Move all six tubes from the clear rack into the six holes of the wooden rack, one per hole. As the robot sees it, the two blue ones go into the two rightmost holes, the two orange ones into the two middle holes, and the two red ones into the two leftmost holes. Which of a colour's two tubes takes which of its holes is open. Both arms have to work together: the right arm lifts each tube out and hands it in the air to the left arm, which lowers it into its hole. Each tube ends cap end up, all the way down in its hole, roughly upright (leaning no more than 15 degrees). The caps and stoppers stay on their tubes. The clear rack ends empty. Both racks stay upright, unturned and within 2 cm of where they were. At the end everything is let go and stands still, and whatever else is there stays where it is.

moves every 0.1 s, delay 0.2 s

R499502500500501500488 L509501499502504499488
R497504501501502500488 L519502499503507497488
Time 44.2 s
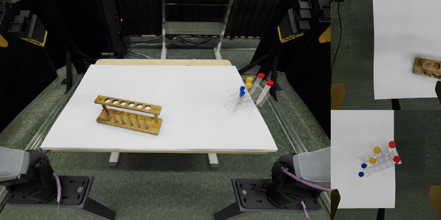C549 R586538346498588547600502501095 L411540345501589545600499500095

R495507502501503500481 L533502498506512495481
R493507502503503500487 L543500498509516493487
R494502502504503499493 L538497498509514493493
R494502502506505499488 L540497500510515493487
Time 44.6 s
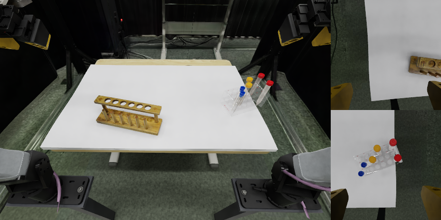C549 R585541346498589545600502500074 L416542344506589546600497492075

R493503503506506499488 L542497502510516492487
R494504503506506499493 L539499502509515493492
R493505504506507499487 L541498501510515492487
R493506505507508499488 L543497502510516491488
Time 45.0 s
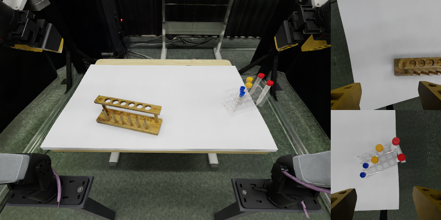C549 R582544345500589546600502498059 L429543343519585549597493475059

R493506504507508499494 L540497501509514492493
R492507505507509499487 L541495502510515491487
R492508505508510499487 L543496502511515491487
R492507505508509500493 L539496501510514491493
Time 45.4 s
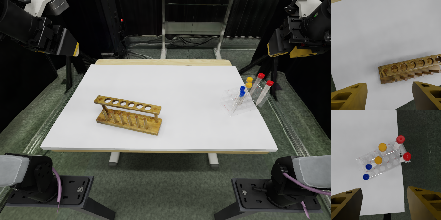C549 R579549345502588548600501493044 L441545343532580551591489459044

R493508505508510500500 L542495501510515490500
R492508506509511499500 L544493502511515490500
R493507506509510499500 L541494502510514491500
R493509506509511499500 L543493501510515490500
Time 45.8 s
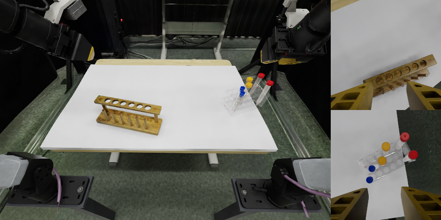C549 R575554346506587550599500487034 L452547342545574550583487445035

R494509506509512499500 L544493502511516489500
R494507506509511500500 L540493501510515490500
R494508506509511500500 L543494501510516490500
R495509507510512500500 L545493502511517490500
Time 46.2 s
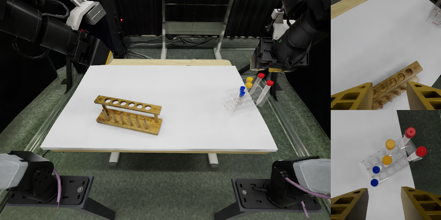C549 R571560346511585552598499481034 L465548341557568546572486432035

R496507506509510499500 L542495502510516491500
R497508507509511500500 L544497502510517491500
R498507509510511500500 L546496502511518490500
R498507508509510500500 L542495501511516491500
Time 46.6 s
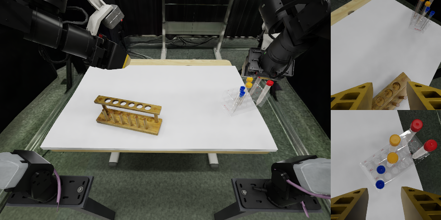C549 R568566346515583554597499474034 L477549341568561541560486421035

R499507509508509499500 L544496500511517490500
R500507510508509499500 L545495500512518490500
R501507510507508499500 L542495500511517490500
R501507509505507499500 L540496500510517491500
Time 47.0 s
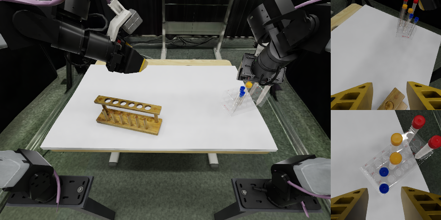C549 R567570347519580556595500468034 L489551341577553534546489412035

R502504509505506499500 L535495500510515491500
R502503508505506499500 L533495499509514492500
R502503507504505499500 L529494499509513492500
R502502505504504499500 L522493498507511493500
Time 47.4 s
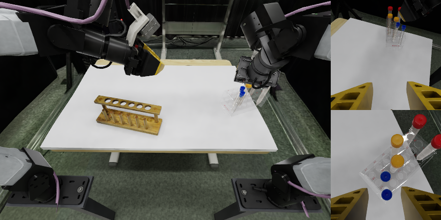C549 R567572349522579558593501463034 L500553341585547525533492406035

R502502505503503499500 L519493499507509494500
R502502504503503499500 L517493499506508494500
R502501505503503499500 L517494499506508495500
R502502504503503499500 L515495499505508495500
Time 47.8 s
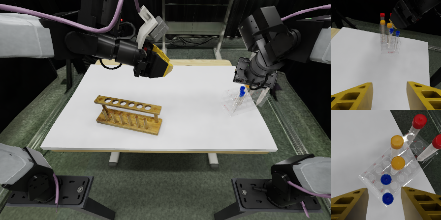C549 R567574350523578558592501461034 L505554341588543520525495403035

R503502504502503499500 L515494499505507495500
R503502504502503499500 L515493499505507495500
R503501504502503499500 L513492498505506496500
R503500503502503499500 L510492499504505496500
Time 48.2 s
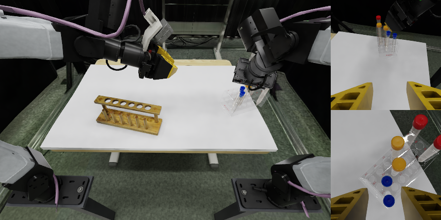C549 R567574350524577559592502460034 L508555342590541517520496402035

R503500502502503498500 L508490499504504496500
R503500502502502498500 L507489500504504496500
R503500502502502498500 L506490500503503497500
R502500501 L506491499503503497500
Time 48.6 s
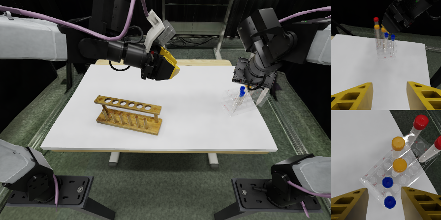C549 R567574351524577559591502460034 L510555341590540515518497402035

L505491500503503497500
L504492500502502498500
L502495500
L501498500
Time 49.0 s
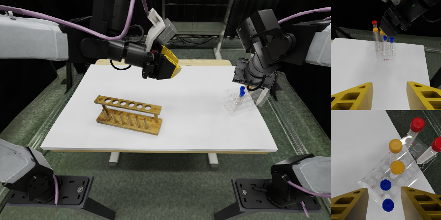C549 R568574351526576560591501458034 L511554341592538514516499401035

hold
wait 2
R502504503
R503508506
R505517509
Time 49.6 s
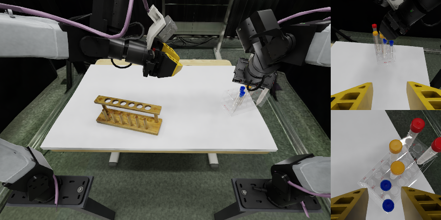C549 R568574351526576560591501458034 L512553341592537514515500401035

R505523510499500500500
R504523508
R501519508
R499509507
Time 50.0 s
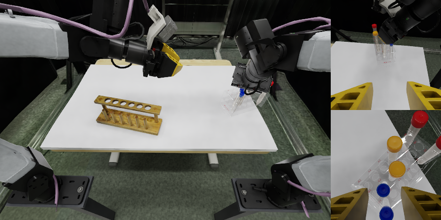C549 R569581352528576558590499457034 L512553341592537514515500401035

R498503506502498502500
R498499505501498502495
R499499503500498502495
R499500502500498502492
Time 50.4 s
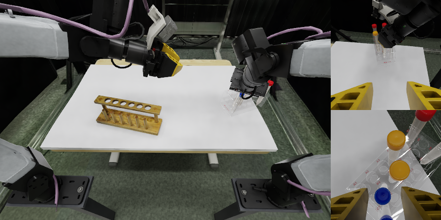C549 R570584354528576559590500457033 L512553341592537514515500401035

R499500501499498501494
R498500501500499501483
R498500500500499501486
R500493498499500500493 L501500501
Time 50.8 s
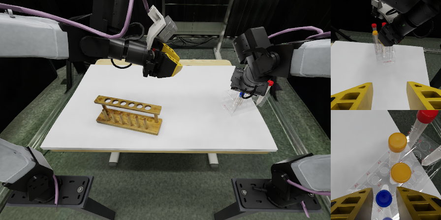C549 R569584354527576559590501457021 L512553341592537513515499401035

R500487496498500500500 L501499501
R500478495498500500495 L502498501
R499470495498500500495 L503496501
R498465496499497500506 L504495502
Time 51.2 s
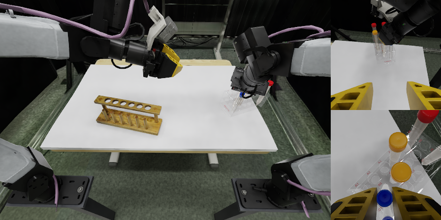C549 R569583354527577558591500458015 L512553341592537513515499401035

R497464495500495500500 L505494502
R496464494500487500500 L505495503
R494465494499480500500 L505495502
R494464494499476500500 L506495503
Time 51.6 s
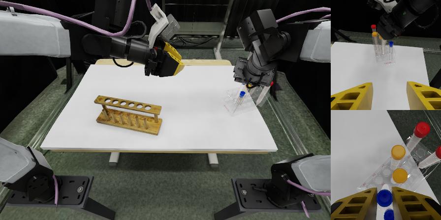C549 R568575354525577559592500461014 L513552341592537513514500401035

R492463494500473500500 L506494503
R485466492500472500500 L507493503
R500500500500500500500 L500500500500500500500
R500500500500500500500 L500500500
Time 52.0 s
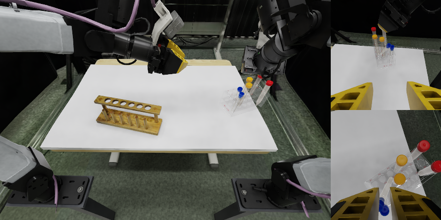C549 R568565353512577563598501480011 L515550342592537513514500401035

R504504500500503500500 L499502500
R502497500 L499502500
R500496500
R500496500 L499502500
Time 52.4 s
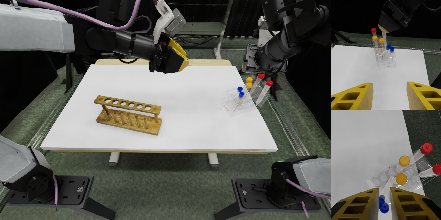C549 R567565353509578562599501484011 L516550342592537513514500401035

R498500496506501496514 L499501500
R495503492510501492511 L499502500
R494507488515502488517 L499502500
R494505489518503486511
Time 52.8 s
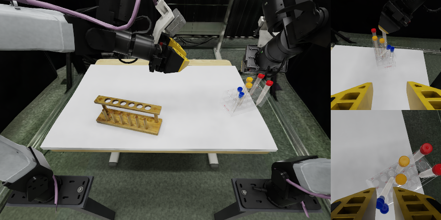C549 R567566353510577564599500484020 L516550342592537513514500401035

R498503492522505485507
R499501495523507486500
R503495500519508490500
R504493501518508492500
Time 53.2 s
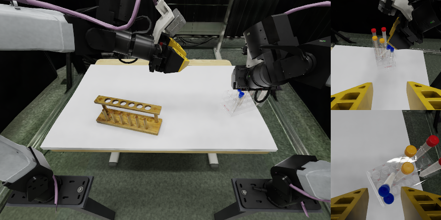C549 R562572346517566573599487489034 L516550342592537513514500401035

R504492501518508493500
R502497498517506492500
R502495499514505494500
R503493500513506495500
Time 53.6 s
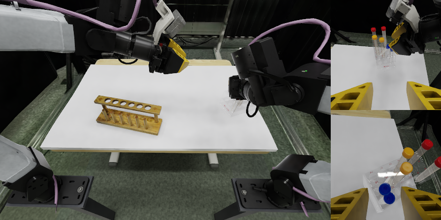C549 R562574345524553581597479485034 L516550342592537513514500401035

R502492500513505495500
R500496498512504494500
R501498497511504494500
R501497498510504495500
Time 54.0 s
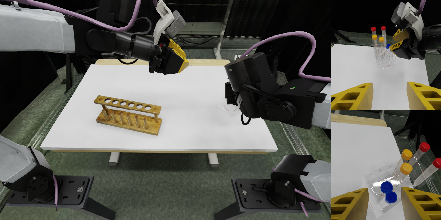C549 R561576344528544585595476481034 L516551341592537513514500401035

R502495499508504496500
R503495500506504497500
R503495500504503498500
R503497500503503498500
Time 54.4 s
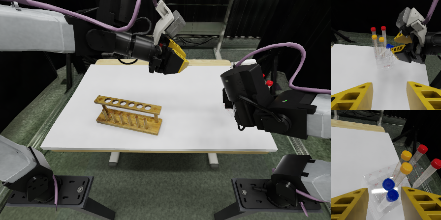C549 R560576344530537588594473479034 L516551341592537513514500401035

R503498499502503498500
R503499499502502498500
R502500499
hold
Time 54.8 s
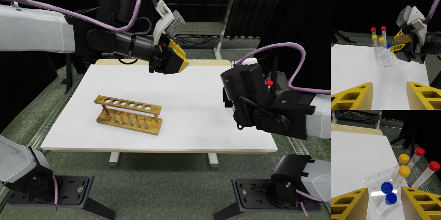C549 R560575344532534588594473477034 L516550342592537513514500401035

hold
hold
hold
hold
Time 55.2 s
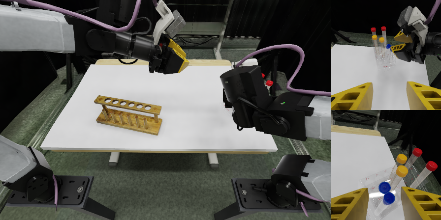C549 R561575344533533588593472476034 L516550342592537513514500401035

hold
R501501503499501500500
R503502507
R506506512
R508508516
R506511515
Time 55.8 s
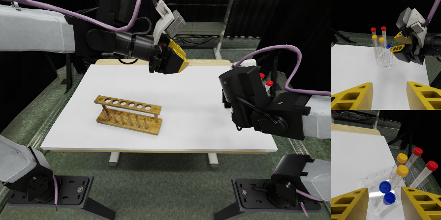C549 R561576345534533588592471475034 L516550342592537513514500401035

R502512513500497503500
R497505509501496503500
R496501507502496503500
R495499505501497503495
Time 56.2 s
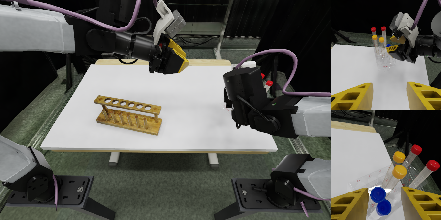C549 R565580348537534587591469473034 L516550342592537513514500401035

R497500503501498503495
R498500503500498502491
R498500502500498502494
R498501502500498502484
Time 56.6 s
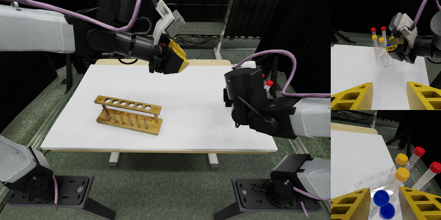C549 R564580349535533588592471474028 L516550342592537513514500401035

R498501501500499501486
R499501500500500501492
hold
R500501498494499502500
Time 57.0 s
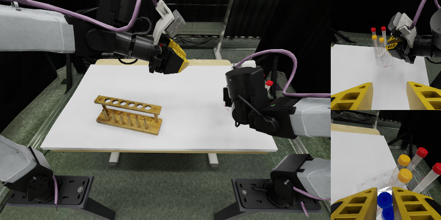C549 R564580349534533588593472475015 L516550342592537513514500401035

R501502495489499504500
R501495495486499507506
R500490494484499509500
R499484494484499510500
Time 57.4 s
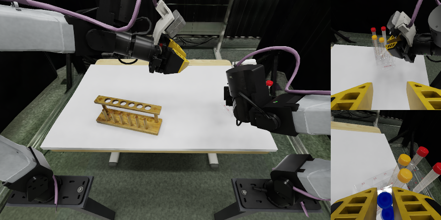C549 R564579349533537587593473476015 L516550341592537513514500401035

R499480493485500510500
R500478492486500509500
R501477492488500509500
R500476493489499507500
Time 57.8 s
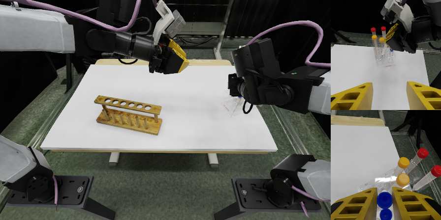C549 R564572350528550582596480480015 L516550341592537513514500401035

R498476493490498506500
R493476494490490504500
R489479494491483501500
R484482493490477500500 L501499500
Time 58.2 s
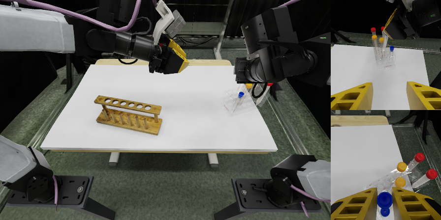C549 R563563350522558578598486482015 L516550341592537513514500401035

R479481491491472499500 L502499501
R474478491492470500500 L504498501
R472478491493470500500 L505497502
R470480490493469500500 L508496503
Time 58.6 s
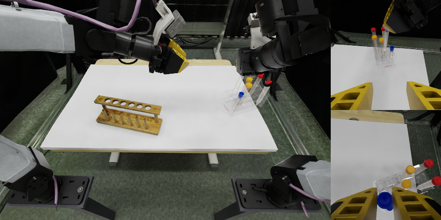C549 R559558349506565575599488502015 L516550341592537513514500401035

R470483491493469499500 L510495504
R470487490492469499500 L513495505499499500500
R469487490492469499500 L514495506
R469486489492469500500 L514496507
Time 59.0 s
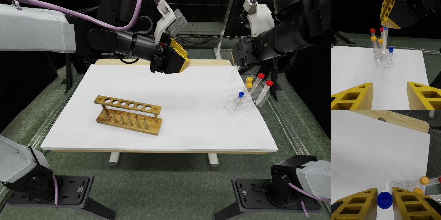C549 R552551348485569571595489530015 L517550341592537512513500401035

R469485488492469500500 L514496508499497502500
R470485487492469500500 L513497508498497502500
R470486486492469500500 L512499508498497502500
R473487486492471500500 L510501507498497503500
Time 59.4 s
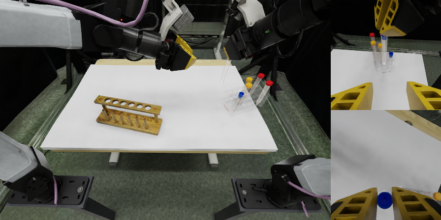C549 R543547348467573559583492556015 L521548342593536512512500401035

R476489485492474500500 L508502507498497503500
R481490485493478500500 L507502506498498502500
R487494486494484501500 L505502505498498502500
R490494488495488501500 L505502505498498502500
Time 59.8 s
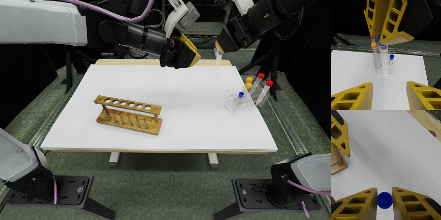C549 R536543347454577545566495575015 L523547342592536512513500401035

R491494490496490501500 L505501505499498502500
R491492493497491501500 L506501505
R491491495497491501500 L506502505499498502500
R491492495497491501500 L506502505499498502500
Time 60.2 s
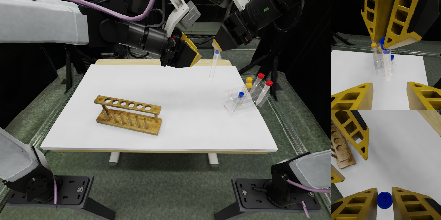C549 R533541346449578538557498582015 L523547343592537512513499401035

R491492495497491501500 L505502505499498502500
R493495493497493501500 L504502505499498502500
R495496492497495501500 L504502505499498502500
R497497492497497501500 L504502505499498502500
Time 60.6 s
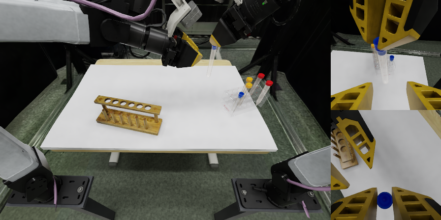C549 R531540347447578534552498585015 L524547343592537512513499401035

R497497492497497501500 L503502504
R497497493497497501500 L501502502
R497497494498498501500
R498498495
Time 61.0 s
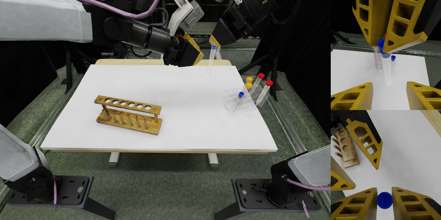C549 R531539347447578532551499586015 L525547344592538513514499401035

R499499496
R500499497
R500498499
hold
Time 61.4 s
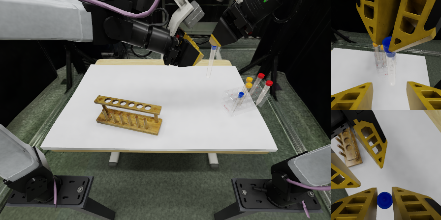C549 R530539346446578530550501587015 L525547344591539513515499401035

hold
hold
hold
hold
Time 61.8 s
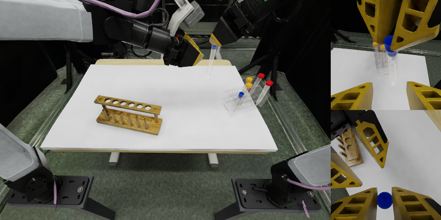C549 R530539345446578530549501587015 L525547344591539513515499401035

L505499500499500499500
L510499500
L517499500497501497495
L522498501497501496495
L521497502498501496500
L519495502499501496500
L512493502500500497500
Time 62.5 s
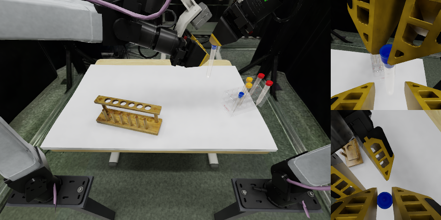C549 R530539345446578530549501587015 L530548344592539511513495401031

L506493502501500497500
L502494502501499498492
L501496502501499498492
L501496502501499498495
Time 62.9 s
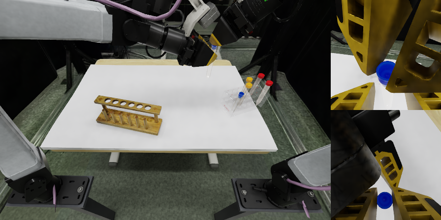C549 R530539345446578530549501587015 L534548344592537509512493401029

L501496502
L500497502
hold
L499500500501500500486
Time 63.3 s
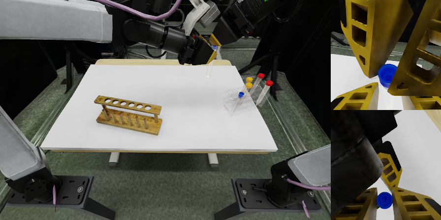C549 R530539345446578530549501587015 L534547344593536510513494401023

L499501500500500500486
L499501500500500500493
hold
hold
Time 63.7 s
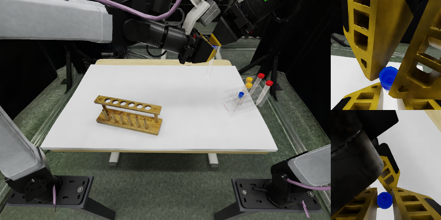C549 R530539345446578530549501587015 L534547344593535510513494401013

hold
R500500500500500500514 L499501500500500500505
R500499500500500500506
R506498498 L499502499
R511498495
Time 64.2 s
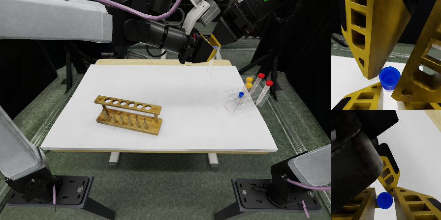C549 R530539345446578531550501587022 L534547344593535510513494401013

R521504493 L492503498
R530510490 L484503497
R537520491500501500513 L473506493500500502500
R538527493500501500513 L464503491
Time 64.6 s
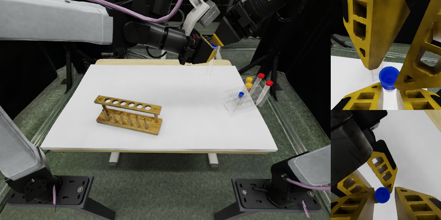C549 R533539345445578530550501587021 L534548344593535511513494401013

R525526492500499501507 L466495492
R520525495 L465498491503502499500
R519525497502497502500 L464503489503503499500
R519526497502498502500 L462509489502503500500
